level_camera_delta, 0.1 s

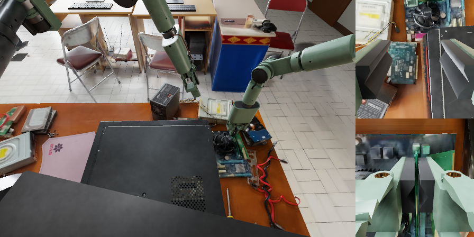R 267 669 436, 0 100 -1, 100 0 4, 3. L 64 386 430, 42 91 -1, -3 0 -100, 46. Base. Head 12 52. Camera 708, 1 79 61, 100 -1 0

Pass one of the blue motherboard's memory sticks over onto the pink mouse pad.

R499490501500500500497 L500500500500500500499 B500500500 E500499
